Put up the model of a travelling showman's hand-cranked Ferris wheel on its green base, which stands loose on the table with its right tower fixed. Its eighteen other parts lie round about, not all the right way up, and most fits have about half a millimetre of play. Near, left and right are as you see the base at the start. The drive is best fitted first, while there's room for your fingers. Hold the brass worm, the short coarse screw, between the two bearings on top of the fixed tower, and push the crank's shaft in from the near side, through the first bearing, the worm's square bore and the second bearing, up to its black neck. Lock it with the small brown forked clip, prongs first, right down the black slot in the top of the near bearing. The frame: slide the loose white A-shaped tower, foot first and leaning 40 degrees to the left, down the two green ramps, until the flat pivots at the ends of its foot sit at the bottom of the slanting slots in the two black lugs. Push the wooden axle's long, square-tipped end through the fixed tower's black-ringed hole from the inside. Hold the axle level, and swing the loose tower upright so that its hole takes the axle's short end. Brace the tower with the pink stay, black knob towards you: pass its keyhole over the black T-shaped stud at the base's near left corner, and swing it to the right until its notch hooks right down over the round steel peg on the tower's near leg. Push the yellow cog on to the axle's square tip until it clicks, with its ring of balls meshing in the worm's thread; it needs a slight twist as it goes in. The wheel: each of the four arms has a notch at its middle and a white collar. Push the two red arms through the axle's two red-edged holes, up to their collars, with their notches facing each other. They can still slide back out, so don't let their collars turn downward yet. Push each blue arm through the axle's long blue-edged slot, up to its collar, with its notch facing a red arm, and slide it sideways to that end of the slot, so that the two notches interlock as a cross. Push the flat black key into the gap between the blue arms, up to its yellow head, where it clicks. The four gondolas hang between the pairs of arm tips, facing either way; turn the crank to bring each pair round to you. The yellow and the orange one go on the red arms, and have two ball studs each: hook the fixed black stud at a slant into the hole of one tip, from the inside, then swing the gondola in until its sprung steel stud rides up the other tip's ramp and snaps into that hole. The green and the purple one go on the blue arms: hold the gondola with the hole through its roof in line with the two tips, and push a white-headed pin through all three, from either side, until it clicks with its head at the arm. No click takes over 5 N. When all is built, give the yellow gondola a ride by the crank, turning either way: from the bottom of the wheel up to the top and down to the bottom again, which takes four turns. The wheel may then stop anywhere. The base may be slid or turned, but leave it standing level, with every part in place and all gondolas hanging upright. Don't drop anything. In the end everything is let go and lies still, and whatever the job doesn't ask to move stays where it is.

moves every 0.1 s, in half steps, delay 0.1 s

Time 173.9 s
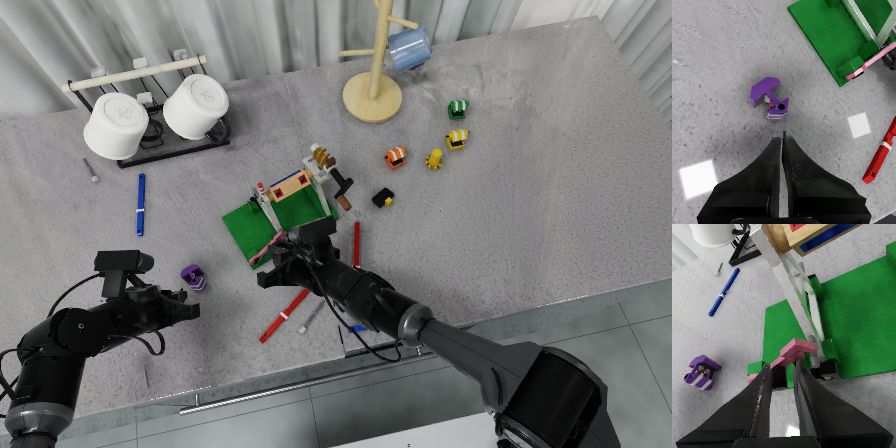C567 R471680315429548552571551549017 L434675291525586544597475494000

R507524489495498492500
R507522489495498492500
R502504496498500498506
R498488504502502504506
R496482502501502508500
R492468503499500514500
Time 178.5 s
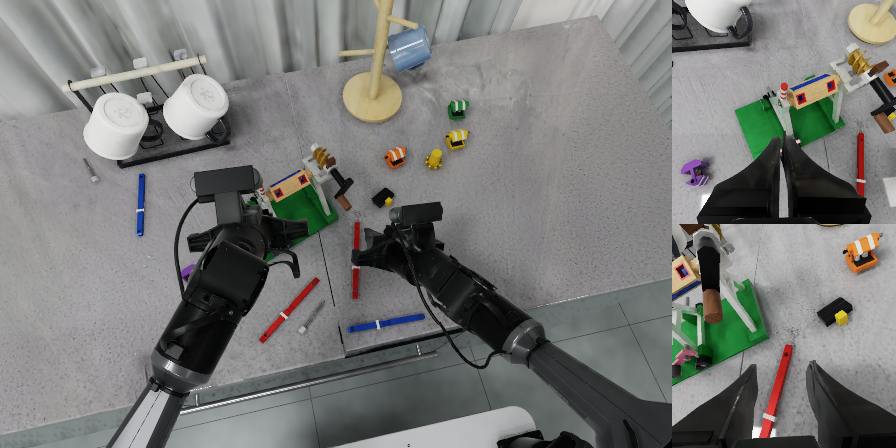C567 R517672321457563565590535525038 L468644313494577564599497513000

R580528561495524472500 L490478503509500505500
R578534563493526473500 L496486500
R577538567495528472500 L498490498
R575538571497530472500 L500494500
R571536565499530474500
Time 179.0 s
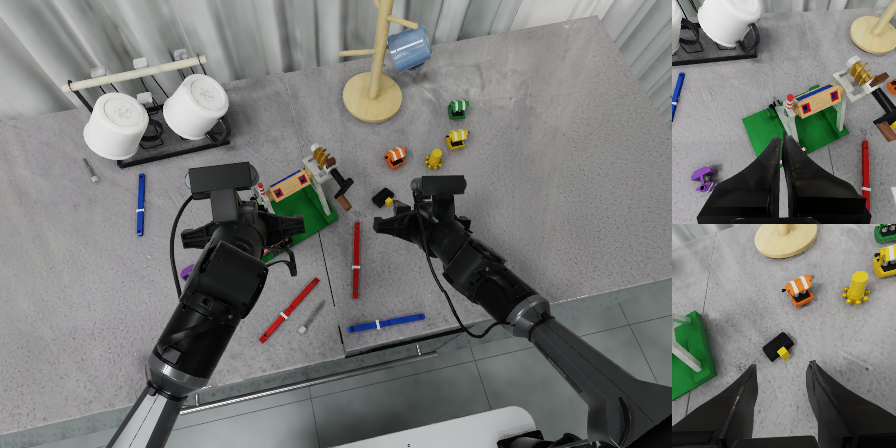C567 R530671333475565572596523513038 L467641314491574567599499514000

R569534570503530472500
R569532572505530471500
R569528570507528473500
R561526546504524478500
R556524541504522480500
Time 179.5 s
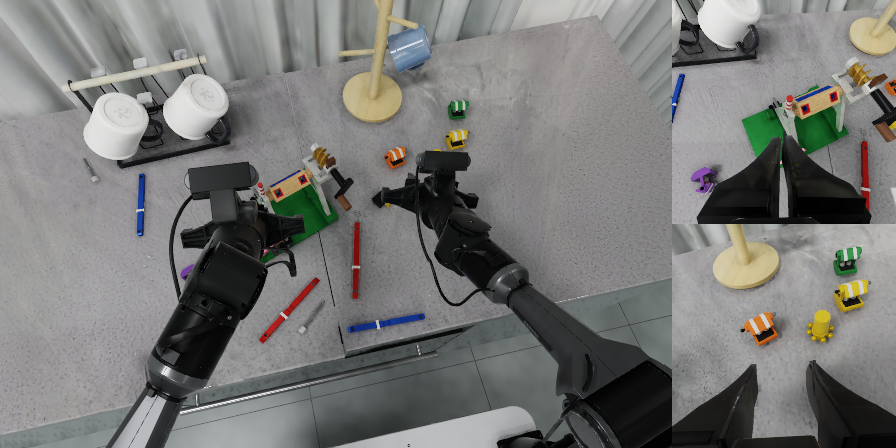C567 R537673347491561578599513501038 L467641314491574567599499513000

R556520539504522480500
R556518539506522479500
R558518535506522479500
R555516529504522482500
R555512525504522482500
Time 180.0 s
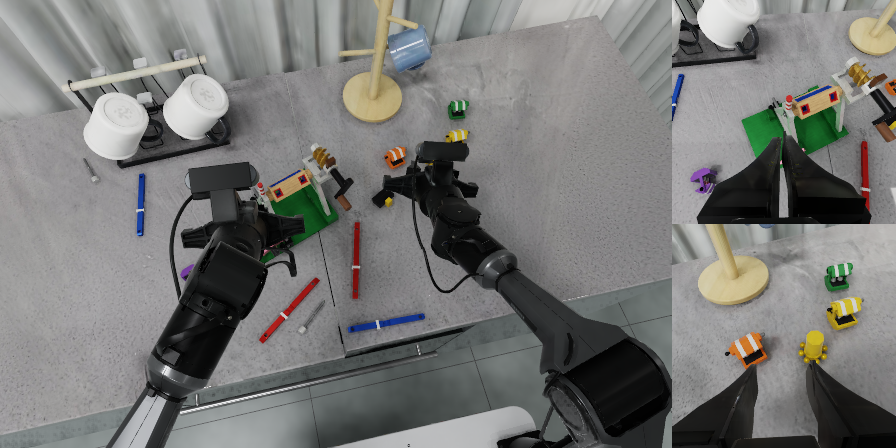C567 R539674354496558581600509498038 L467641314492574567599499513000

R554510523504522482500
R556510521504520482500
R556510523504520482500
R556508519504520482500
R554506515504520482500
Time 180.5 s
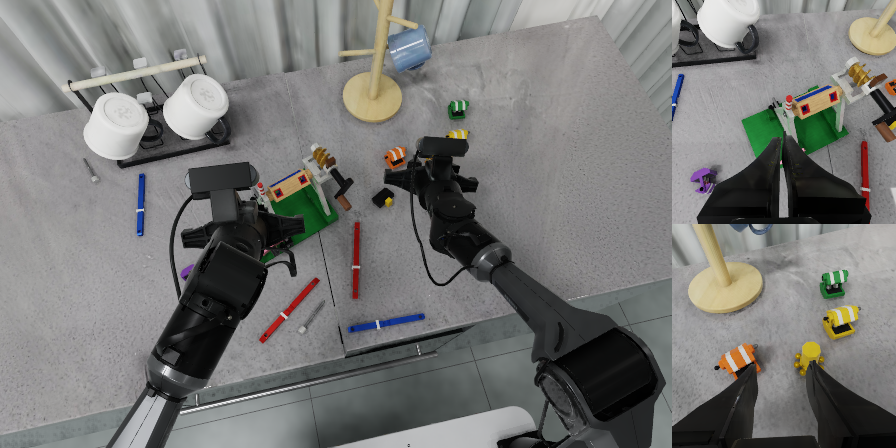C567 R540675357499556583600508496038 L467641314492574567599499513000

R551506509502520484500
R551506507502520484500
R551506505502518484500
R551506505502518484500
R545504504501516486500
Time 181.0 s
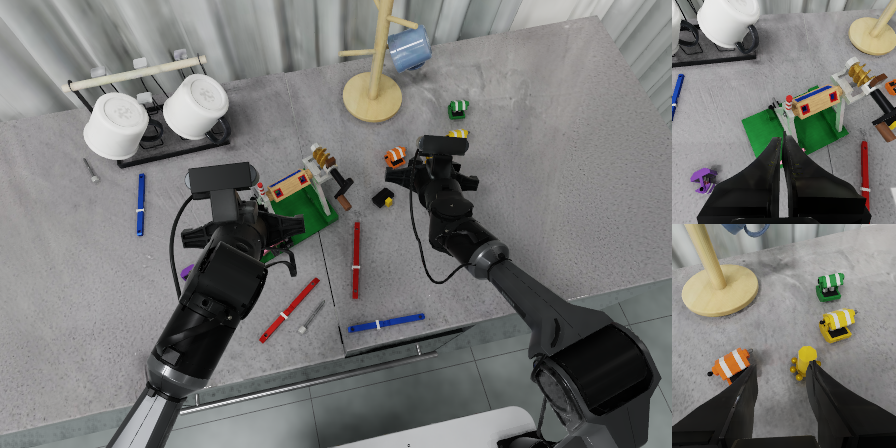C567 R542675359502555583600506494038 L467641314492574567599499513000

R536502501501514488500
R528500499499510492500
R518498500499506494500
R510500499
R504500500
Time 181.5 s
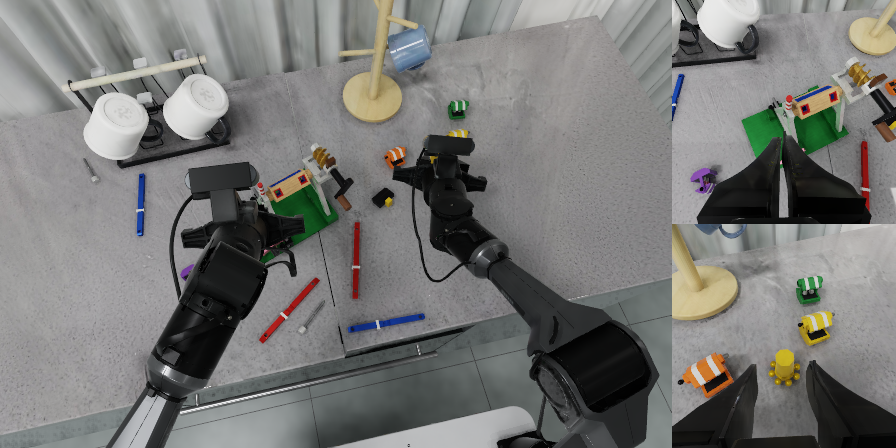C567 R547675359510555583599501488038 L467641314492574567599499513000

hold
hold
hold
R500496500498490500495 L514504497499490486500
R502492500494478501495 L527508493499480472500
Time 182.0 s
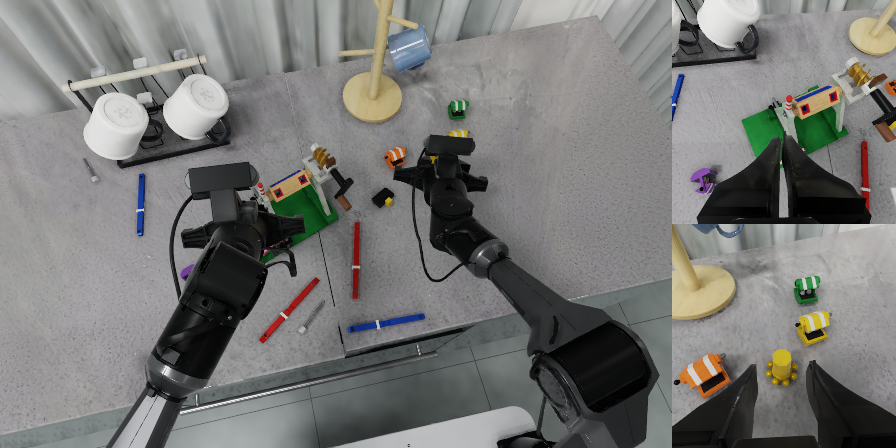C567 R547675359510555583599500488037 L467641314492574567599499514000

R502494502492470501500 L539516492498474460500
R498494500492466503500 L545524492498472456500
R492500501494468505500 L548534495498472454500
R488504501494470505500 L550542497498470454500
R484500500499478506500 L550550501498470454500
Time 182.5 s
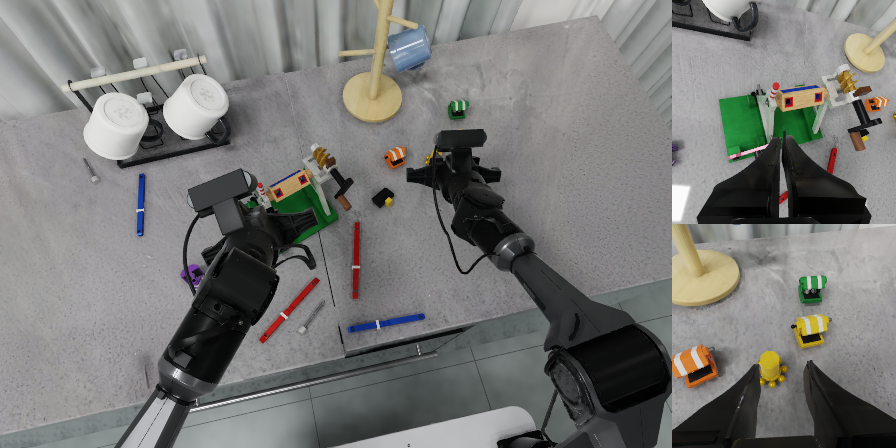C567 R551676360499560580600497503034 L473644313497574567592475532000

R480494498501484508500 L549556503498470454500
R478490498503490510500 L547562507498472456500
R476490498505490510500 L543562510496476462500
R476488500505492510500 L535556509497480468500
R476488498505492512500 L529550509498484476500
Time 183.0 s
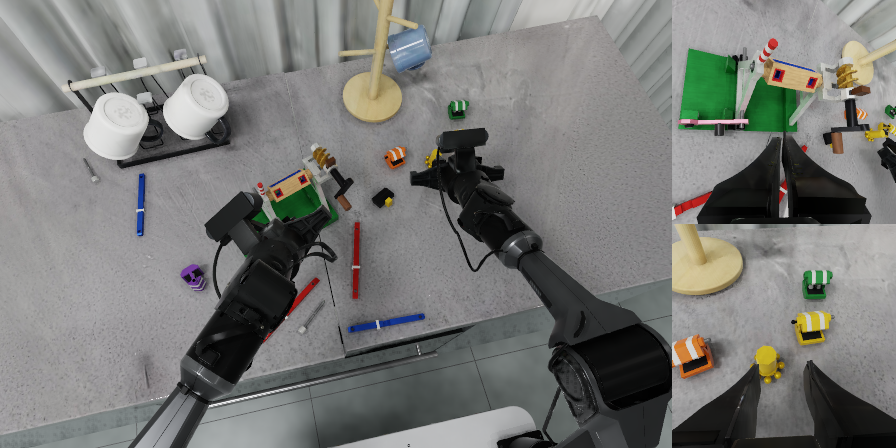C567 R551677360496562578600496508034 L481653313504574567573452548000

R480488500503492510500 L523544508498488480500
R484492500503496508500 L521538508496490484500
R492496501 L517532506497492488500
L515530505497492490500
L514528503497492490500
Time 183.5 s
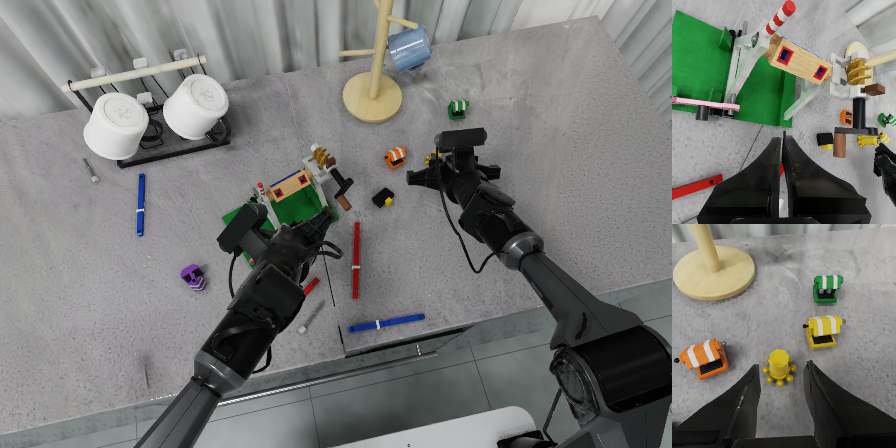C567 R549676360491560579599500511034 L485660314507573568563444553000

L514530503497492490500
L512528503497494490500
L510524503497496492500
L508520501496496496500
L506516501
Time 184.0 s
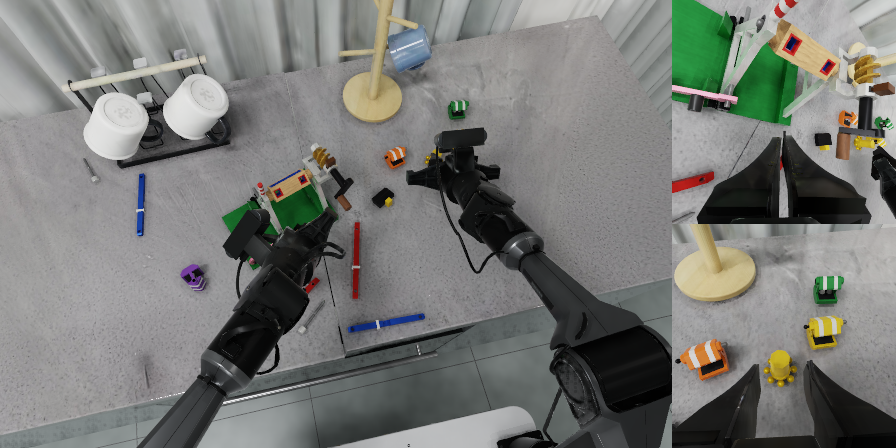C567 R549676360491560579599500511034 L486663315509572569558440555000

L504514500
L504510500
L504508500
L502508500
L502506500
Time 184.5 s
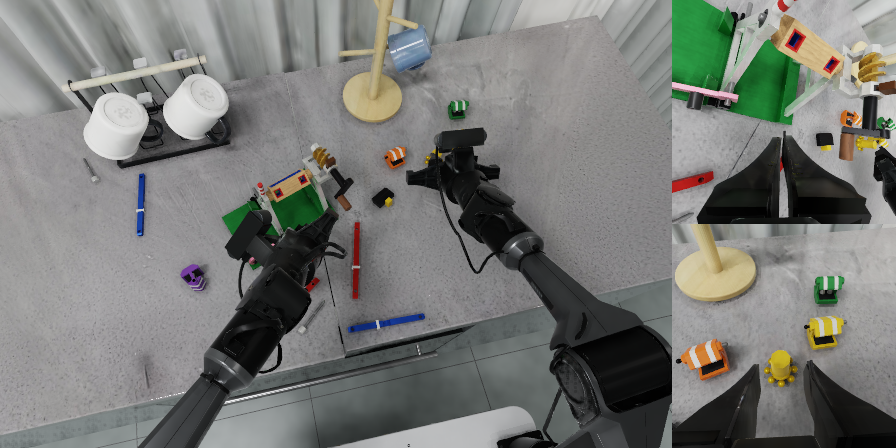C567 R549676360491560579599500511034 L487664315509573568558441556000

hold
hold
hold
hold
hold
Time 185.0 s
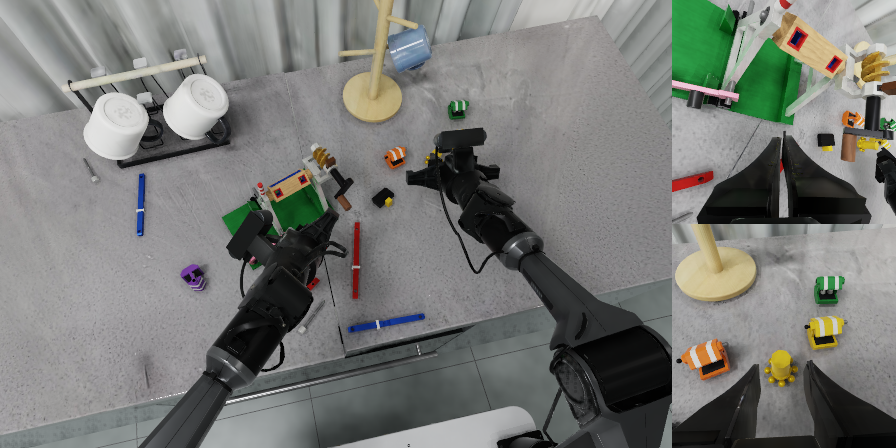C567 R548676360491560579599500511034 L487664315508573568557441557000

R501510506
R499518514
R499518514
R498524516
R498522518
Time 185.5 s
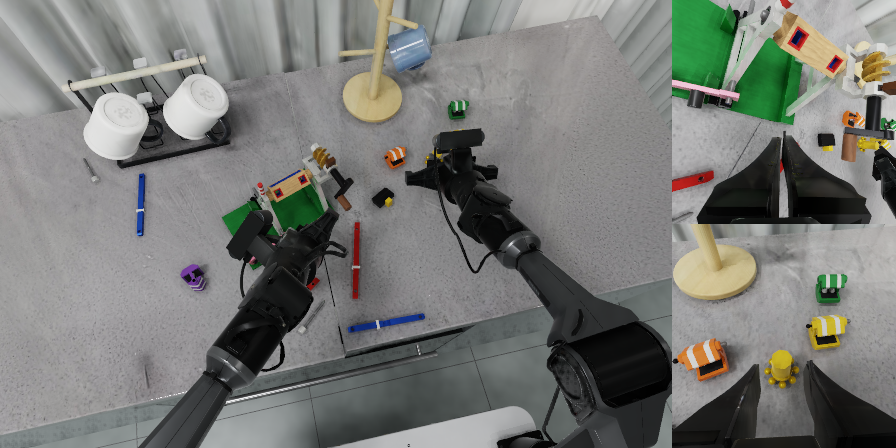C567 R548678361491560579599500511034 L487664315508573567557441557000

R500518520
R502514516
R504512516
R506512516
R508514517
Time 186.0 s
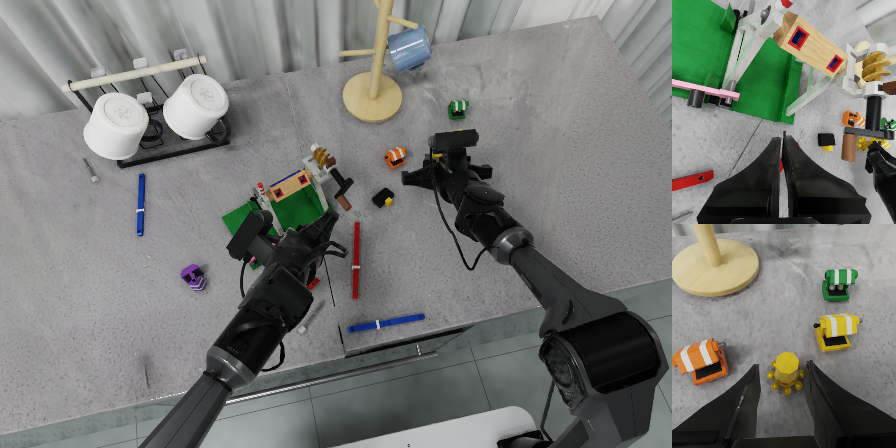C567 R547681363490560579599501512034 L487664315508573567557441557000

R508516517
R510512515
R511506513
R513502509
R515500509
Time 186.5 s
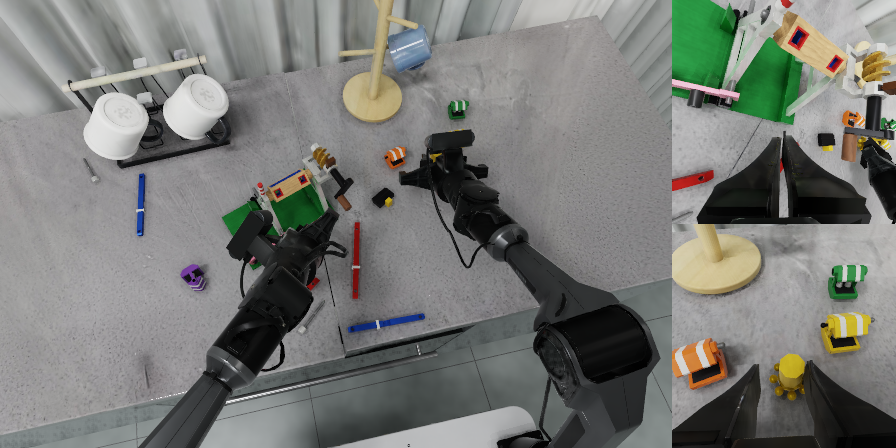C567 R546683364489560579599501513034 L487664315508573567557441557000

R515500509
R515500509
R513500507
R508500503
R506500501
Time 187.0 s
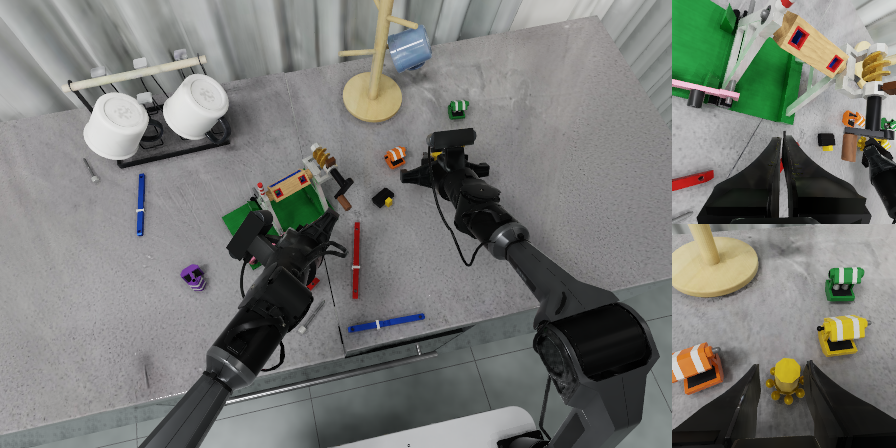C567 R547683365489560579599501513034 L487664315508573567557441557000

R504500500
R504500500
hold
hold
hold
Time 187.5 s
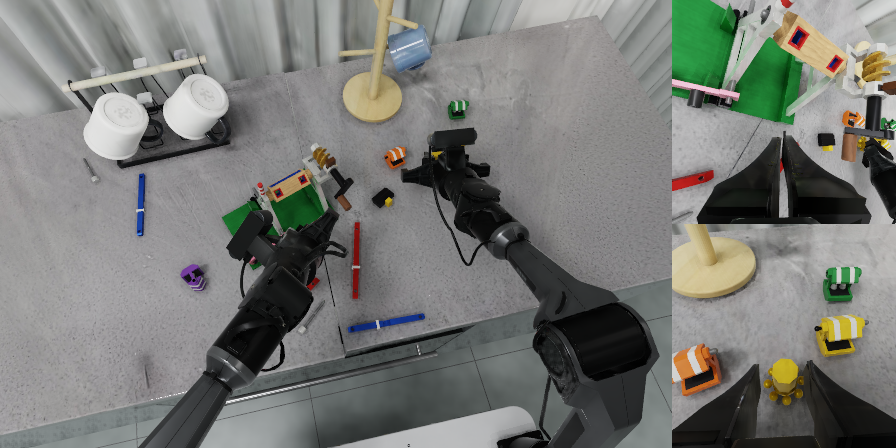C567 R547683365490560579599501512034 L487664315508573567557441557000

hold
R500500500500498500467
R500500500500498500467
R500500500500498500482
R500500500500500500483
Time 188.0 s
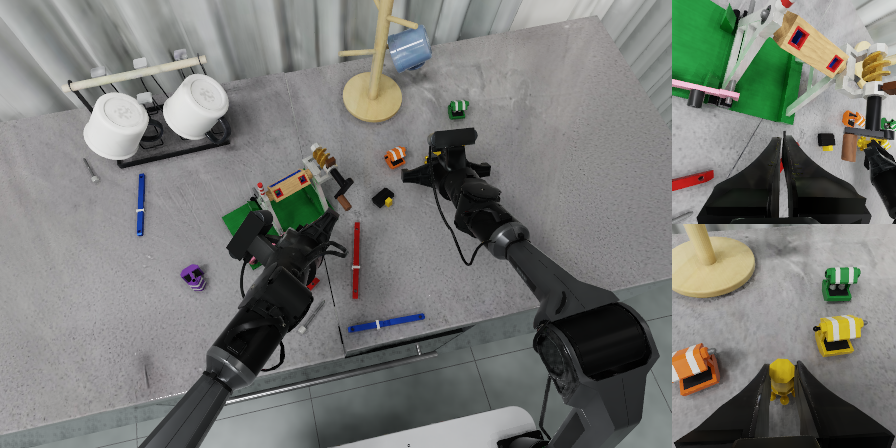C567 R547683365490560579599501512018 L487664315508573567557441557000

R500500500500500500483
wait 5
R500484500 L494486475504508498500
R498468500 L487470449510516497500
R498464500 L487464445512518497500
R491450495502498504490 L484460441516522496500
R483440492503496508490 L482466435518524496500
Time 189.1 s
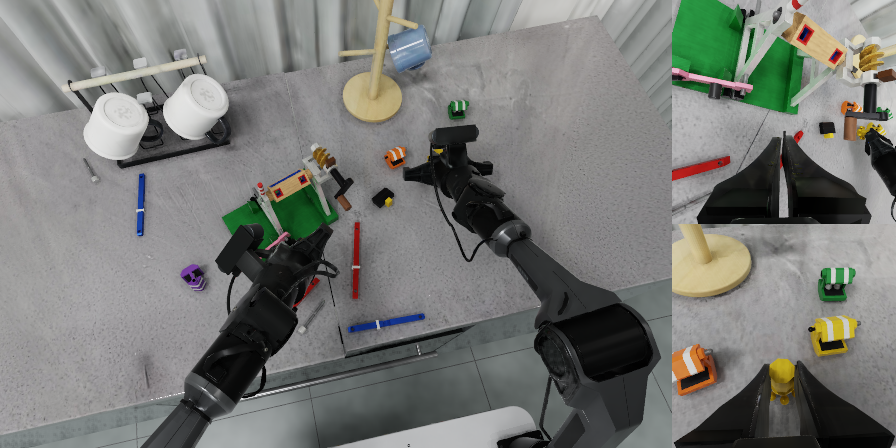C567 R548682365492562578599500510018 L485661307513572569560439552000

R481442494505494508490 L482476443516522496500
R466434483501494514490 L483488445518524496500
R453426470498494520490 L484498443518526496500
R451432473500494518490 L488502455516522496500
R445428469500492520490 L495508464514520495500
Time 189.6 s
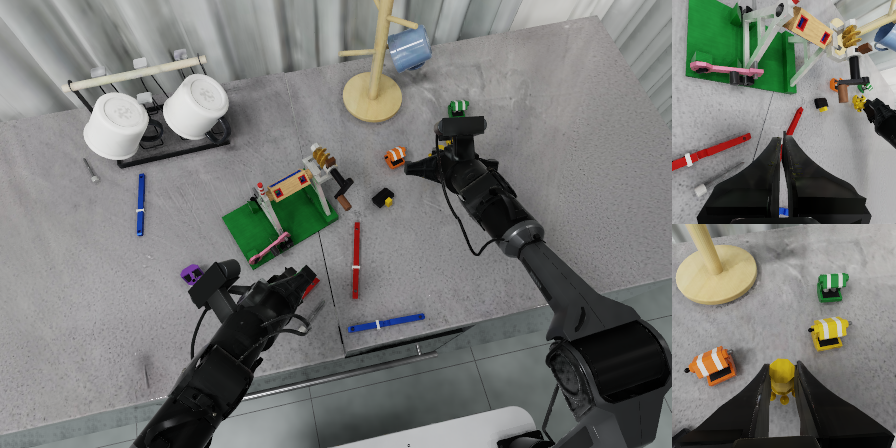C567 R547674361489566574599506509018 L481658294526565572566434536000

R438426466498492524490 L497512472514518495500
R436418462499492526490 L497518472514518495500
R432416458497494530490 L501512486512512495500
R430418459497494530490 L502504498510506495500
R430422459497496530490 L503498508507502493500
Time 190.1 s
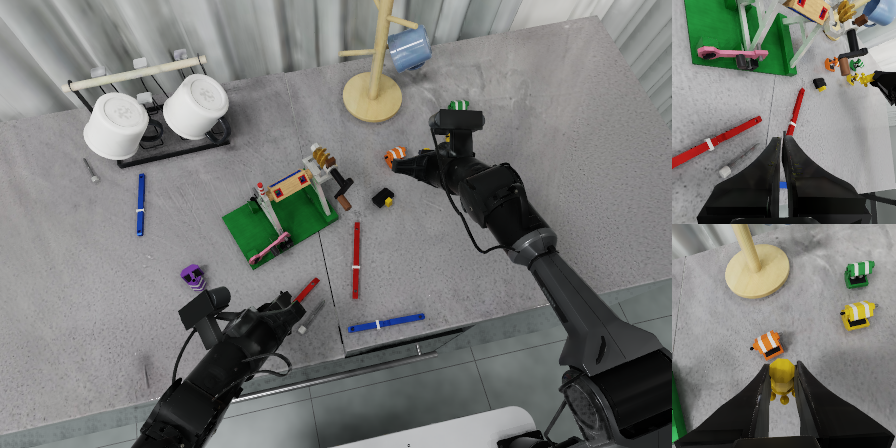C567 R537662351479571568597521509018 L479660286535561571569432525000

R429428455497496532490 L503498510505500493500
R429434453495498535490 L503498510504500496500
R429438457493498535490 L503498510504498496500
R427442455494500537490 L501500508
R427446453492500539490 L501502506
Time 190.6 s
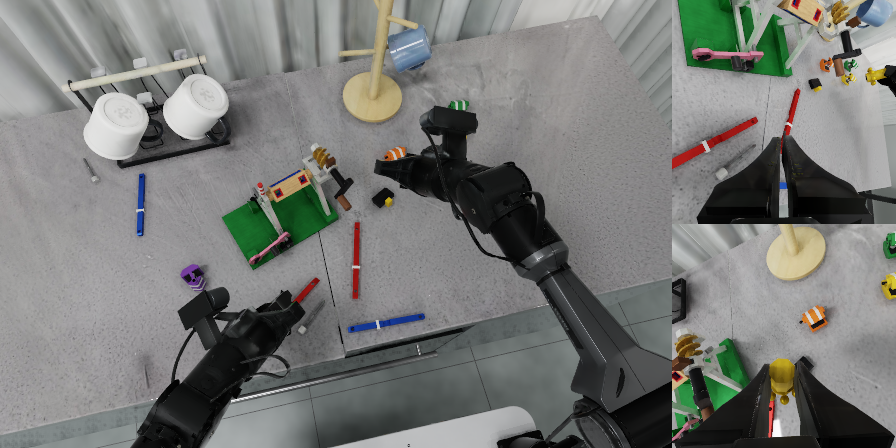C567 R525652340466572560592538507018 L480660287536559572568430523000

R431452456494500537490 L500506504
R429460455492500537490 L500506502
R425464453492502539490 L500506502
R431472456492502537490 L500506502
R429482455490502537490
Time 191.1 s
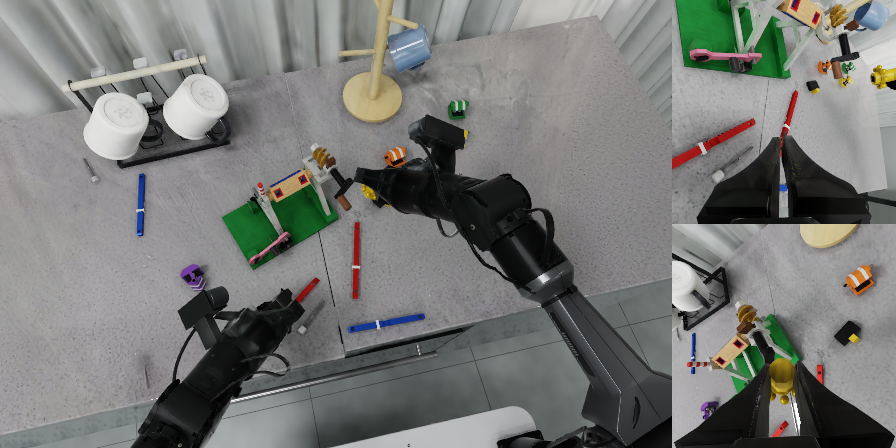C567 R514646328452570553583555502018 L480660287537558573567429523000

R431486456490502537490
R432488462492502537490
R450486481497504528490
R457488488499504526490
R459490490498504524490
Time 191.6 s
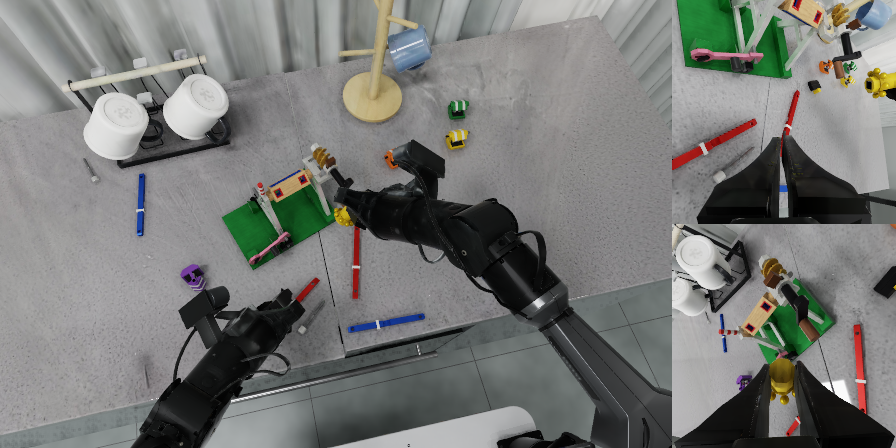C567 R504646318442567546574567496018 L480660287536558573567429523000

R459492490498504524490
R461490492498506524490
R466490497500506522490
R470488499500506520490
R472488501502506520490
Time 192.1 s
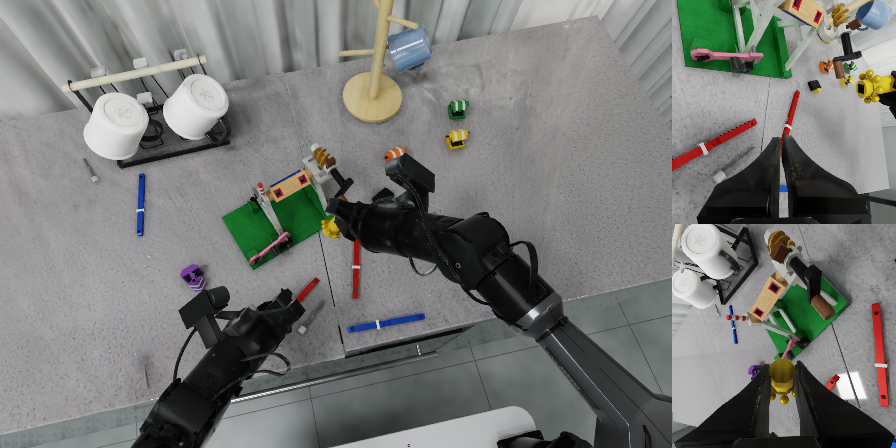C567 R500647314437565543569572493018 L480660287536558573567429523000

R472490501502506520490
R472490501500506518490
R474490505502506516490
R479488508504506516490
R483488512503506514490
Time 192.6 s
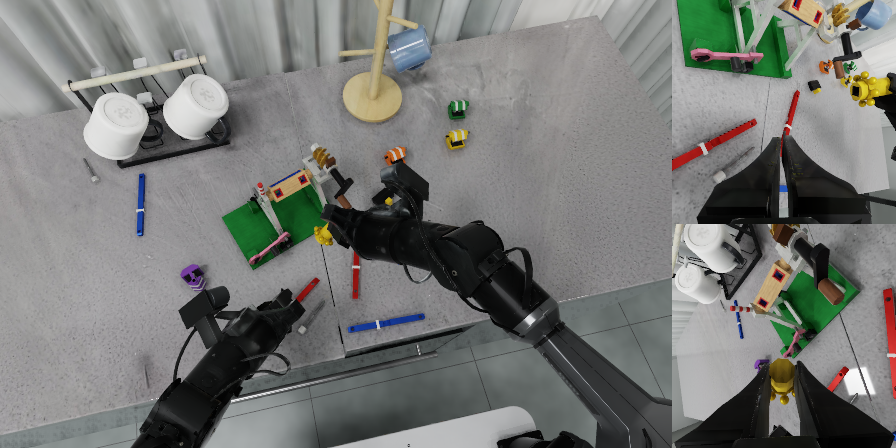C567 R497648311434563541566574491018 L480660287536558573567429523000

R485486513503506514490
R485486513505506512490
R485486513505506512490
R489490513505504510490
R493494511503504506490
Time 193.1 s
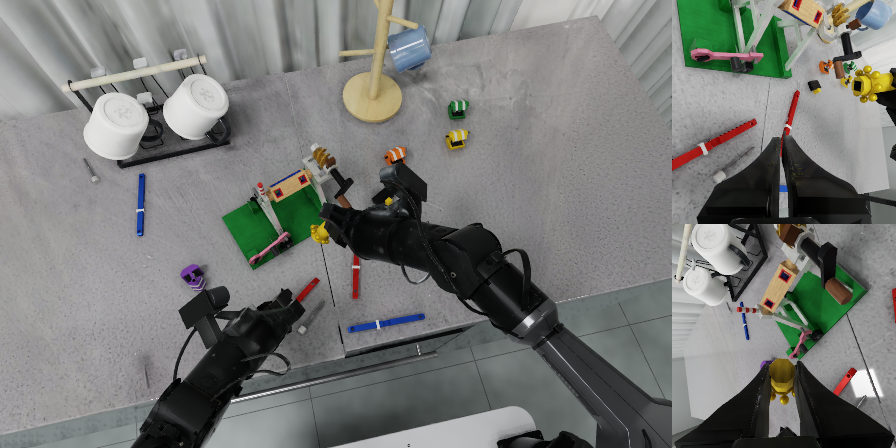C567 R496647312433560543563577491018 L480660287536558573567429523000

R495498507
R498502504
R498502502
R500504502
R500504502
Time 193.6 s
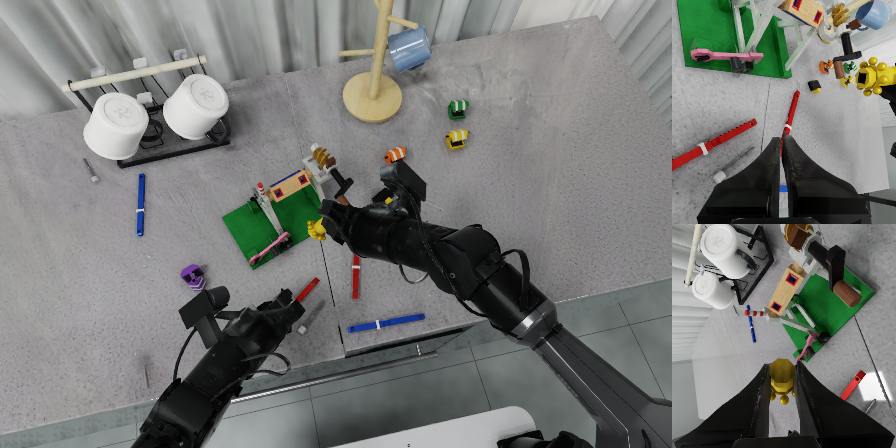C567 R495646312432558544561579491018 L480660287536558573567429523000

hold
hold
hold
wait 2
R519480510499498506490 L473488493501500508500
R538460518495498513490 L445478487502500518500
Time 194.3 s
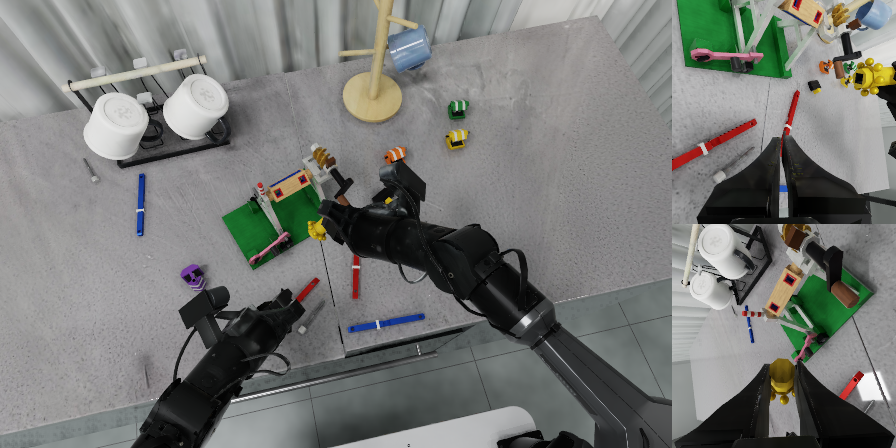C567 R496646313432559544561578491018 L479660288536558573567430523000

R552446523494496517490 L424472479502500524500
R561452526492494521490 L419466474503498526500
R563462526492492523490 L419466474503498528500
R563470526492490523490 L417468476503498528500
R553488529492488525490 L415470476503500530500
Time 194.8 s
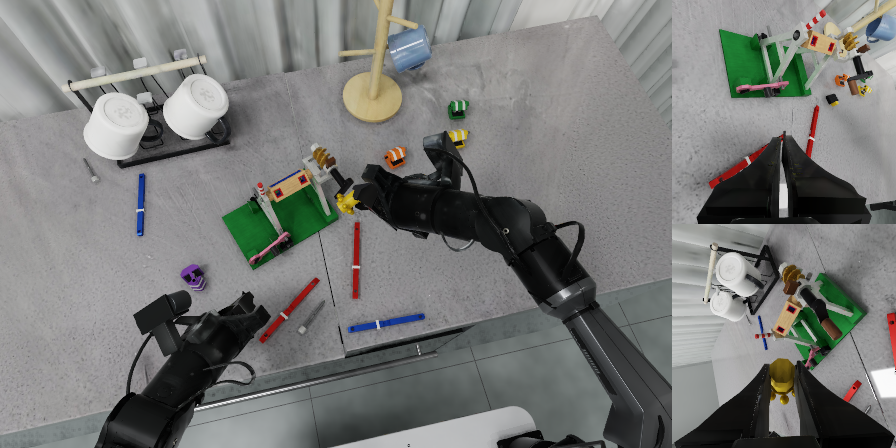C567 R508639321426552543552584487018 L464655285526561575577440523000

R545510534489488527490 L415472478503500530500
R538524537487486527490 L419474478501500528500
R524536538487486527490 L419478478501500528500
R511542535487484529490 L417482478501500530500
R501538534489484531490 L418484480501500530500
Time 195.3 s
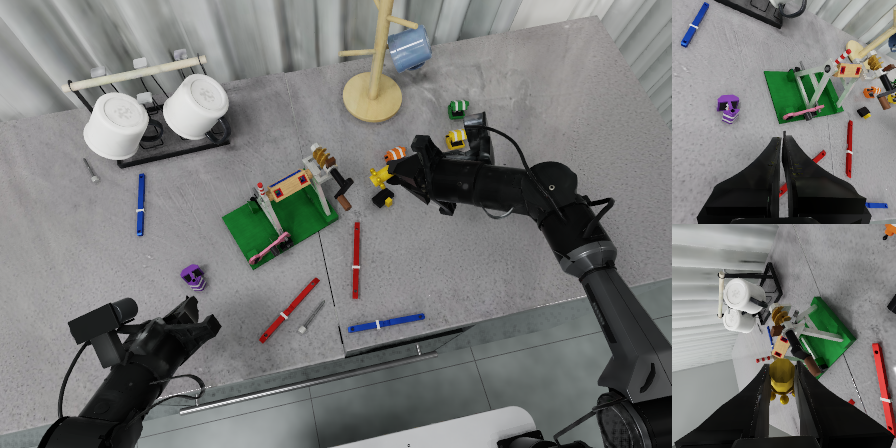C567 R519645334420544541541590483018 L445650282511563577588457522000

R487532533491484531490 L420486484501502530500
R475524531491482531490 L420488484501502530500
R467516529493482533490 L420490486501502528500
R457510528493480533490 L420494488501502528500
R448504527495480533490 L423498489501502528500
